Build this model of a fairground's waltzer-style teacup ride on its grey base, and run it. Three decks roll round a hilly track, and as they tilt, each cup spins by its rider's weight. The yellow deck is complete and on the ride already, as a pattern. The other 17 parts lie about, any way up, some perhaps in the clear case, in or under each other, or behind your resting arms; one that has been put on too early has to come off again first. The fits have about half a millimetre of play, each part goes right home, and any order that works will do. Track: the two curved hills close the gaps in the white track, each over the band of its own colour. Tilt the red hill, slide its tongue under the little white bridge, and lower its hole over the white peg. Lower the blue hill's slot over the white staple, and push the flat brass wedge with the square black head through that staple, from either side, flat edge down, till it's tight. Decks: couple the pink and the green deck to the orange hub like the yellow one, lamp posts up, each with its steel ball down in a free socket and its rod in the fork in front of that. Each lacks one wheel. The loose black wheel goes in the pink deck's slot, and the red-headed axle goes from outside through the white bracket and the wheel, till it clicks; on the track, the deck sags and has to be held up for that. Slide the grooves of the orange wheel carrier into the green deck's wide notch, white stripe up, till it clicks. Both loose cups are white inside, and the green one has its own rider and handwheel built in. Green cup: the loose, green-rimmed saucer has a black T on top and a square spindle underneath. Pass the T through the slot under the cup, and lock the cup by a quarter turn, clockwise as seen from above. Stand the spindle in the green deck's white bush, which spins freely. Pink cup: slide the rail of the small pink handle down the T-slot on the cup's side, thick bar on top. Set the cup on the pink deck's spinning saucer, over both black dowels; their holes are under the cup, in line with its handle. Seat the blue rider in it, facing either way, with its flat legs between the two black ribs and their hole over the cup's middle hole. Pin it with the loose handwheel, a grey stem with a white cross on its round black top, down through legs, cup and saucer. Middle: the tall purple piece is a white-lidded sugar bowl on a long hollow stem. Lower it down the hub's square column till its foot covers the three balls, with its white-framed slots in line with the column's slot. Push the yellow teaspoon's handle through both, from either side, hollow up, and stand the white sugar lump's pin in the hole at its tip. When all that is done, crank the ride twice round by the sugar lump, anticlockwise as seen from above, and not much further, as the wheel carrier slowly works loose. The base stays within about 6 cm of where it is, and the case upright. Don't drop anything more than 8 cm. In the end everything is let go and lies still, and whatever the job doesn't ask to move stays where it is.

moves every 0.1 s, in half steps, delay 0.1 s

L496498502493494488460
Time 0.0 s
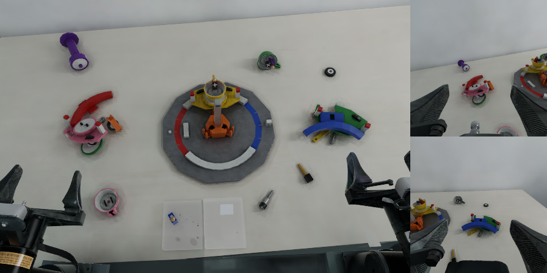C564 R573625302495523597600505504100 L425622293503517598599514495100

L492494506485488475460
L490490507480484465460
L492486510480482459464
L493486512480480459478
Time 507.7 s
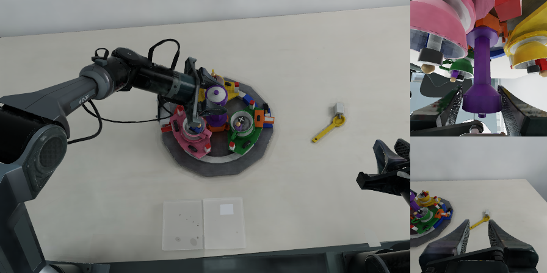C564 R573617304493543590600504505031 L503641343580559507491500600057

R471514561492492508500 L466470498
R470514573492494510500 L460462496504500494500
R472512571493496512500 L462464492506502496500
R482520571494500510500 L461460484514504495500
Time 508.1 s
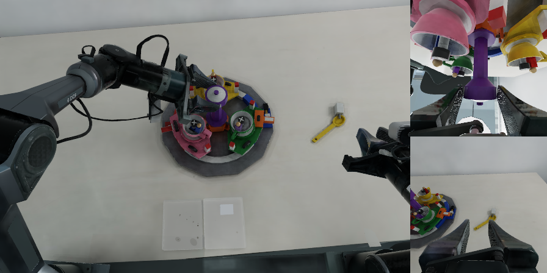C564 R569621313489550586599508509031 L498637343581558507490501600057

R492530574494504508500 L459454476522506491500
R498536576494506506500 L457450470529508489500
R506542572494510504500 L459446472533506488500
R515546567494512504500 L461448472535504486500
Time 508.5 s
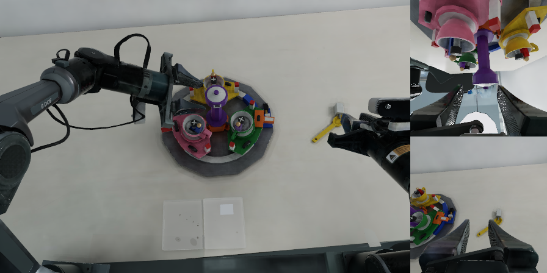C564 R567628325488556582599512507031 L491631339583554511493491599057

R519550563494514502500 L463450472535502486500
R525556555494516500500 L465452470535502488500
R529558552494516496500 L467454470535500490500
R536560548496518494500 L469456472535500490500
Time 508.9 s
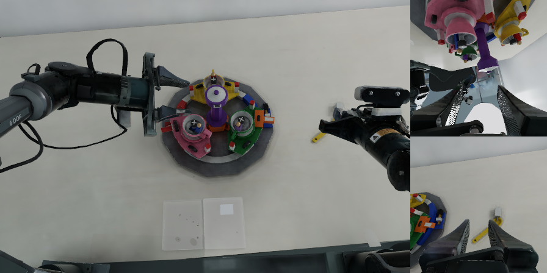C564 R569640334492562578599513500031 L484625334586547518493475597057

R540562540494518492500 L469458470536500492500
R542564532495518490500 L471460471536498492500
R545564526495518488500 L471462471536498494500
R538558532497514490500 L470462464540498496500
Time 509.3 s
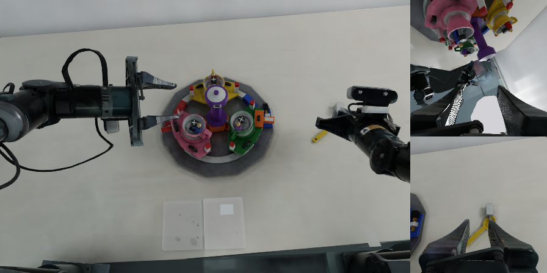C564 R574652339502567575599507491031 L479619329588540526492459591057

R534552538498512492500 L468462456546498496500
R523530529500508496500 L473464447550500502500
R513510517 L477468441550502506500
R508498508 L487476433545506514500
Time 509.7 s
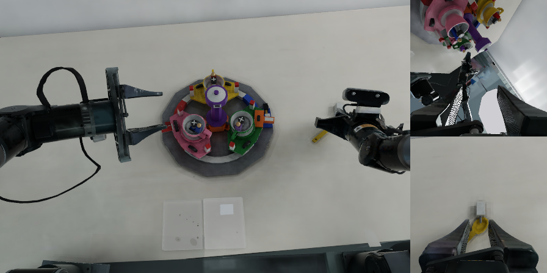C564 R578661343509569572599503485031 L474615320587534535492439579057

R506494506 L495484430543512520500
R506494504 L499494430537516528500
R504496504 L497506436532516532500
R504498502 L496508458523510525500
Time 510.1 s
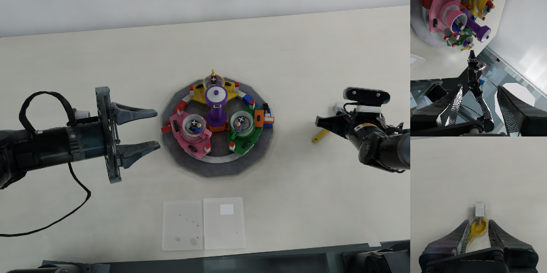C564 R579661344510568572599502485031 L473612309586535537504423564057

L496510464519510523500
L498510468519510523500
L498510468517510523500
L497508476513508519500
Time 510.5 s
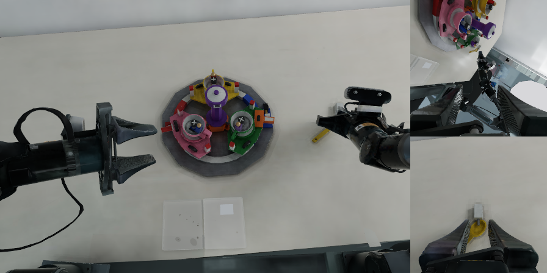C564 R579661344510568573599503484031 L472613302583542536517419556057

L495508482513506515500
L495506484511504515500
L495506484511504515500
L495506484511506515500
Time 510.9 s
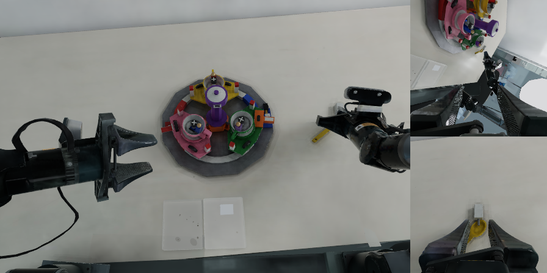C564 R579661344510568573599503484031 L472614299581547535526418550057

L495506484511504515500
L495506486509504512500
L496504492508502508500
L498502498504500504500
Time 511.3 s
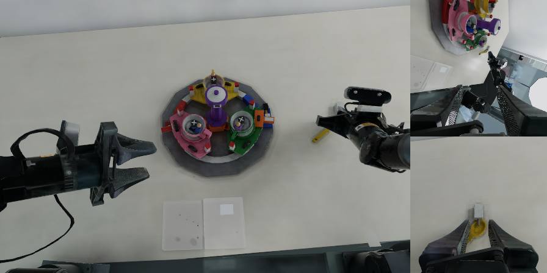C564 R579661344510568573599503484031 L471615296578551535534417545057

hold
hold
L491504488513504513500
L483508475523506525500
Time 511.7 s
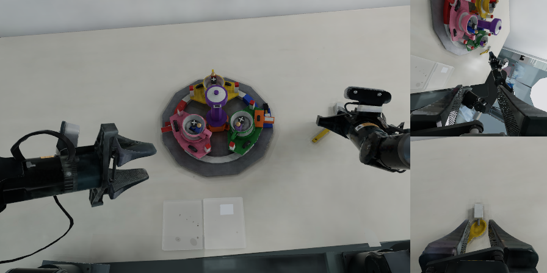C564 R579661344510568573599503484031 L471615296578552535535418544057

L475512471528508533500
L471514473530508536500
L467512476530506536500
L465508480532506534500
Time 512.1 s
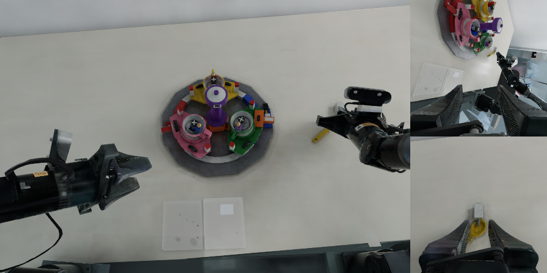C564 R579661344510568573599503484031 L468617290570559539551419530057

L463504486534504534500
L463502488534502534500
L460498492536502532500
L458492496537500530500
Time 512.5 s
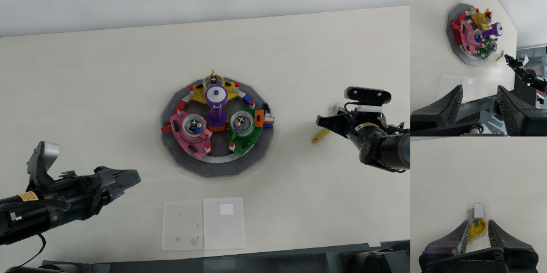C564 R579661344510568573599503484031 L462617286560563549567426512057

L458488500539500530500
L456484502541498530500
L456480504543498528500
L458478504543498526500
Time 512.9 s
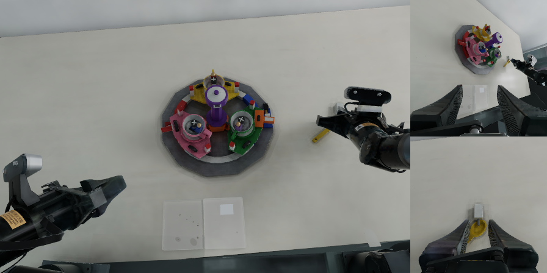C564 R579661344510568573599503484031 L456616285550560562578437498057

L458472504543498526500
L456468506545496526500
L456464508545496526500
L456462508545496524500
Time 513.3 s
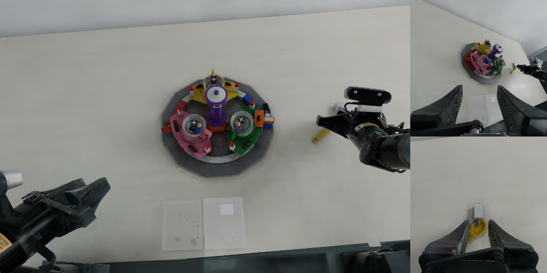C564 R579661344510568573599503484031 L449612285541551575586452486057

L458458506545494520500
L458454504545494520500
L462456504543494522500
L464460506543496524500
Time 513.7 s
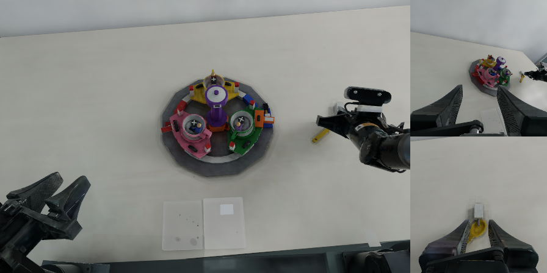C564 R579661344510568573599503484031 L443607285534537586592468478057

L473486517527498529500
L483508525512500533500
L491516526505500528500
L497520524499502526500
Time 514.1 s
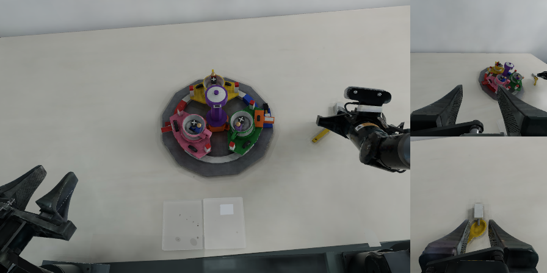C564 R579661344510568573599503484031 L438606287528531591596485476057

L497518522497502522500
L497516518497502516500
L497514516497502514500
L499512514497502512500
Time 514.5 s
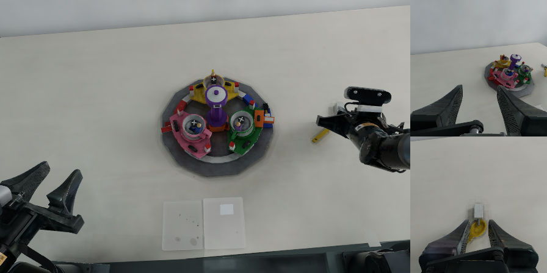C564 R579661344510568573599503484031 L438610289525537590597495475057

L501512514498502510500
L501510514498502510500
L501508512500502508500
L502502508502502506500
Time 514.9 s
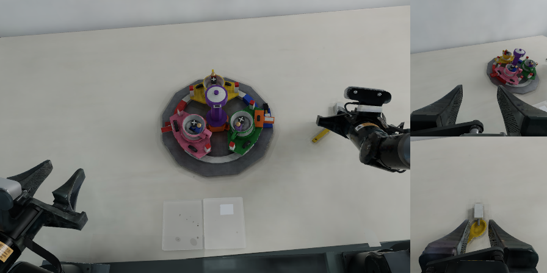C564 R579661344510568573599503484031 L437613291523541588597499475057

L502498506
L502496506
L502496506
L502496506
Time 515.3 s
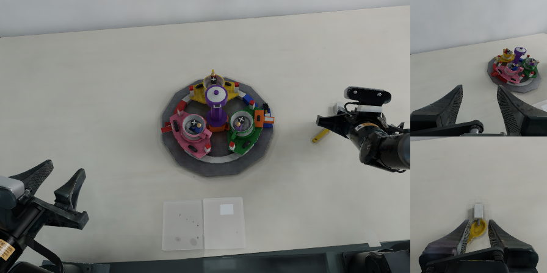C564 R579661344510568573599503484031 L437613291523541588597500475057

L502496504
hold
hold
hold
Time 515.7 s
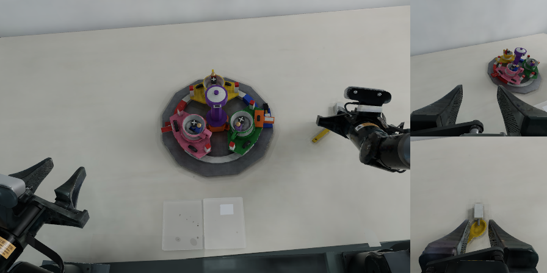C564 R579661344510568573599503484031 L438613292523540589597502474057

hold
hold
R501510514500498500500
R503520524498496502500
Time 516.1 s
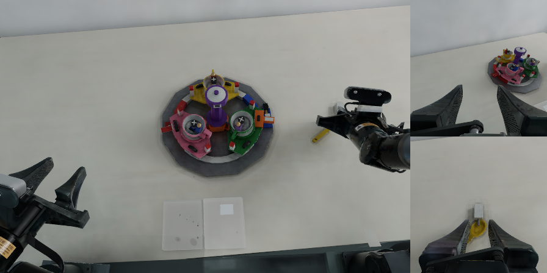C564 R579661344510568573599503484031 L438613292523540588596503473057

R503518524
R501516522
R501514520
R501512518
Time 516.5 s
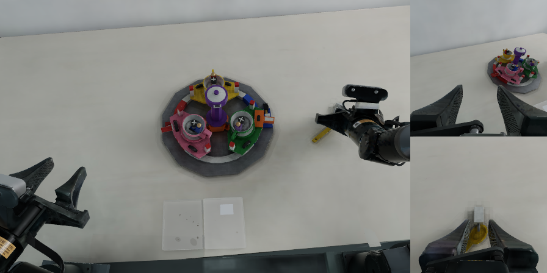C564 R580664348508569572599503486031 L438613292523540588596502474057

R501508516
R501508514
R501508514
R501508514
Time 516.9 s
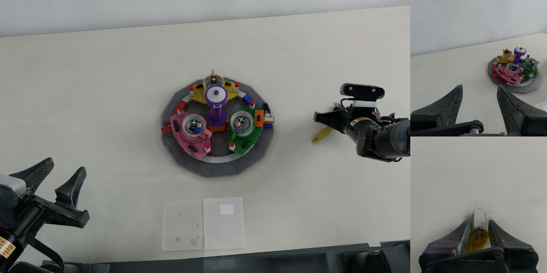C564 R580667350508569572599503486031 L438613292523540588596502474057

R501506512
R501506512
R502502508
R502500506
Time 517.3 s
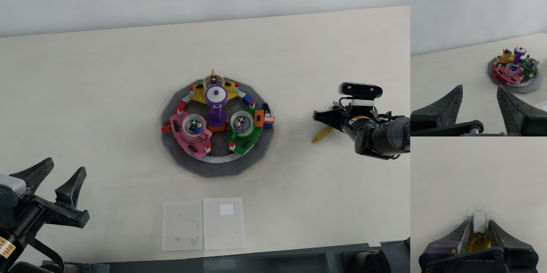C564 R580668352508569572599503486031 L438613292523540588596502474057

hold
hold
hold
R500498502502500500469
R500498502502500500470
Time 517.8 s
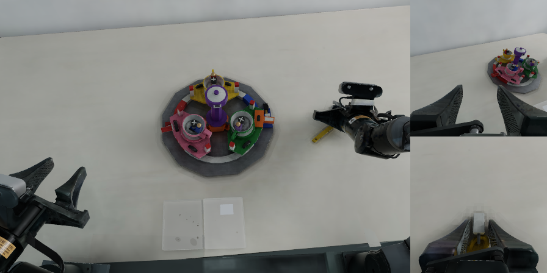C564 R580668352508569572599503486024 L438613292523540588596502474057

R500500500500500500484
R500500498500500500485
R500500498500500500485
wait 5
R498490500 L506514502486498491480
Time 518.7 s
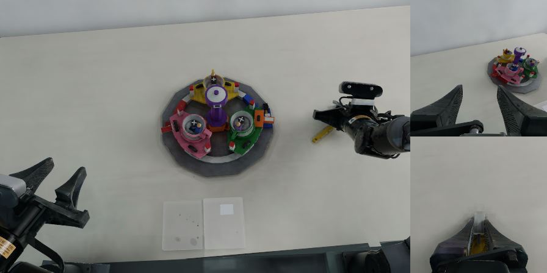C564 R580668352508568573599503486017 L438613292523540588596502474057

R498478500500498502490 L514528505473494483480
R498458500 L518536503465492476490
R496442500 L520538501461490474500
R482430505506492498490 L518534499463490476500
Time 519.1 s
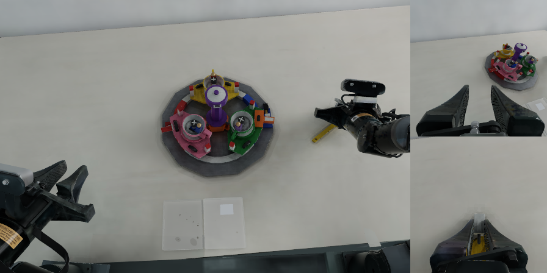C564 R580664352507568573599504486017 L440617292524550583597492477037

R470422508512486497490 L516530499465490476500
R463424510514484497490 L514524497471490481500
R451426510518480497490 L516522497473492483500
R443426509520476497490 L518522497473494483500
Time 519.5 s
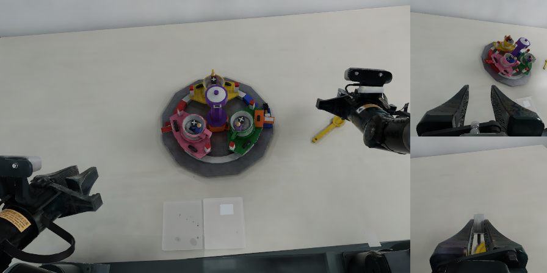C564 R577653354504563578600504492017 L442622293526562574596476486037

R441428509520476497490 L516522497473492483500
R436432505518476497490 L518522495473492481500
R428436502518474497490 L518520495473492483500
R430442501518474499490 L518518495475492483500
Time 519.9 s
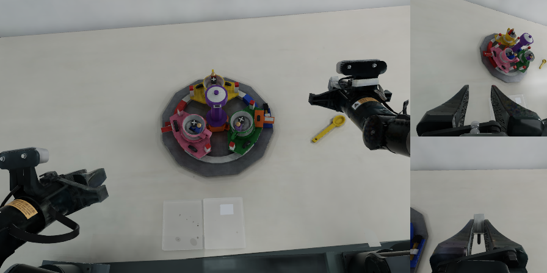C564 R568642355494555584600502506017 L445626293529569566594465495037

R424450500514470499490 L518518495473490483500
R418454498514468501490 L520520495471488481500
R420460498512470501490 L518518493473490483500
R416464496510468500490 L520516493473490483500
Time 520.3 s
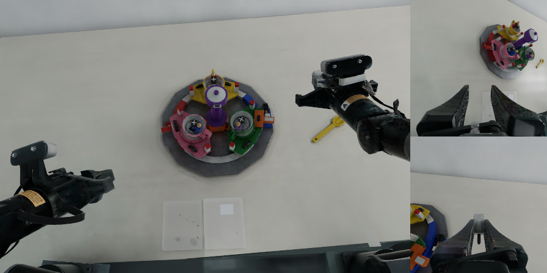C564 R556637354481549585598501522017 L448629293532575557590457505037

R412464494510468500490 L520516493471488481500
R418466492508470500490 L520514495473488483500
R417470486508468498490 L520514495473488483500
R415472480506466498490 L522514495473488481500
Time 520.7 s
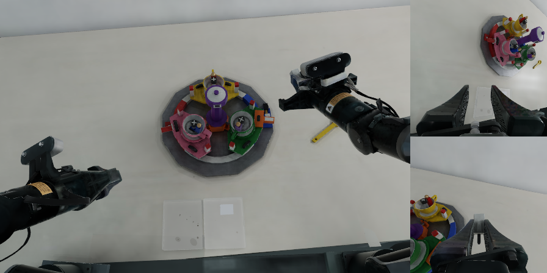C564 R543634353466547582592500538017 L450632293536580548585451517037

R421476480506470498490 L520512493475490483500
R421478476504470498490 L522512495473488481500
R419478470504468498490 L524512495471488481500
R427482472504470498490 L522510495473488483500
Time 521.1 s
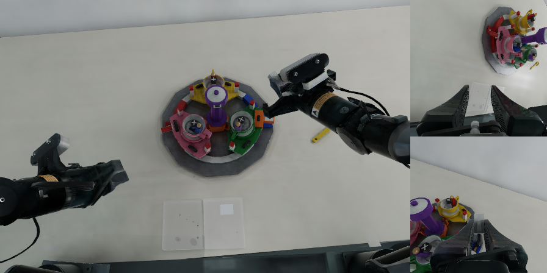C564 R530632349453546575584498554017 L453634293541582540579447530037

R426484466502468496490 L522508495473488483500
R422484462504468494490 L524508495471486481500
R430486464502472496490 L522508495475488483500
R434490459502470494490 L524508497473486481500
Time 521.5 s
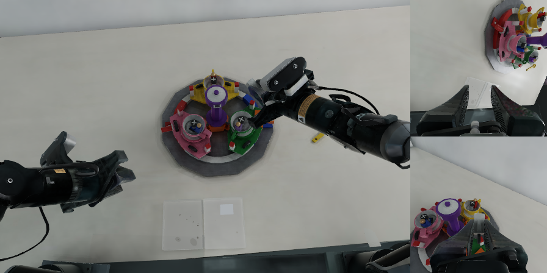C564 R518630343441546566573496568016 L456636293545583531571445543037

R432494455502468492490 L524506499471486481500
R440496459502472492490 L522504497475488483500
R440496455502470490490 L524504497473486481500
R438500449500470490490 L526504499471484479500
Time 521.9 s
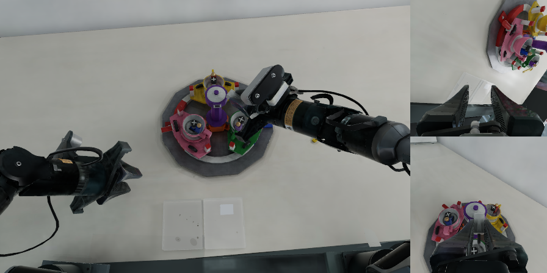C564 R508630336432548555560493580016 L459638295550583524562446557037

R448502455500474490490 L522502499475488481500
R448510451502472490490 L522502501475488481500
R448516449503472488490 L524502503473486481500
R454516454502474490490 L524502501475488483500
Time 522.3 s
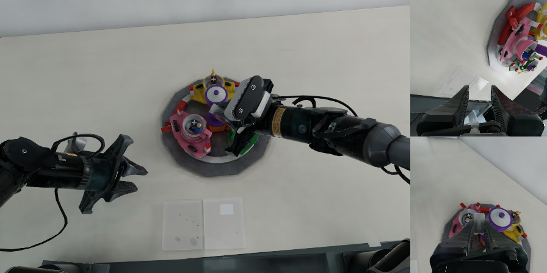C564 R499631328426552543545489589016 L462640296556581517552449569037

R454522452500474492490 L524500503475486483500
R453530448500472494490 L522500503475486481500
R455532448500472496490 L522500503475486481500
R457542448504472498490 L522500505475486481500
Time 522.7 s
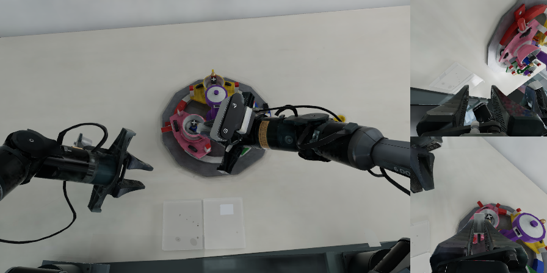C564 R492635319423555531530489595016 L464641298561578513541455579037

R461552448504474498490 L522498507475486481500
R465560448504476500490 L522498507475486481500
R470560452504480500490 L523498511473482479500
R476552461506484502490 L523498513471482477500
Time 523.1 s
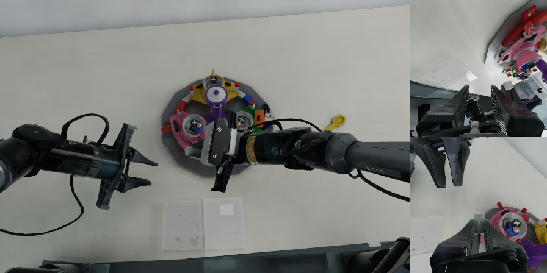C564 R486644310419556520515487598016 L466642300567574509530462587037

R483538471506488502490 L519498511475486479500
R489520485504494502490 L521498513475484479500
R494508494 L521498515473482477500
R496502496 L519496511477486481500
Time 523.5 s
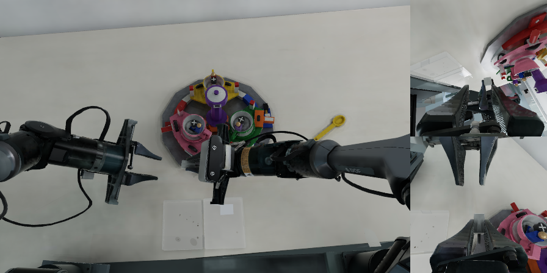C564 R484650306418555515508484598016 L469644304573568507517472594037

R498502496 L520498507485492485500
R498502496 L522498501491496490500
R498502496 L524500499493498490500
L524500499494498492500
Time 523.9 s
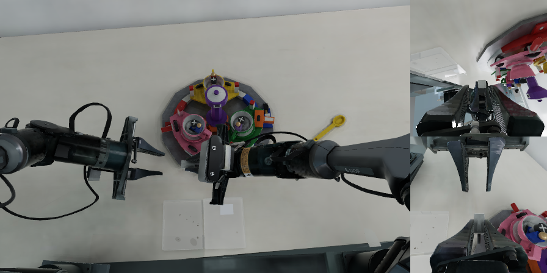C564 R484650306418554515508484598017 L470646306576565507509479597037

L524502497494500492500
L522504497496500494500
L518502495496502494500
L514498495
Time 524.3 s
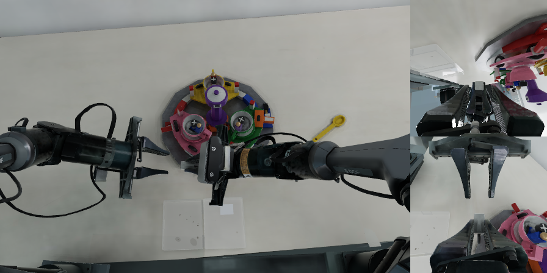C564 R484650306418554516508484598017 L473647307577563507506481598037

L510496493
L510494493
L510494493
L510492493
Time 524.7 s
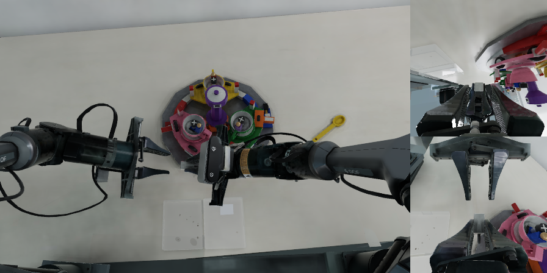C564 R483650306418554516508484598017 L473647307578563507505482598037

L508494492
L506494494
L504494496
L502496496
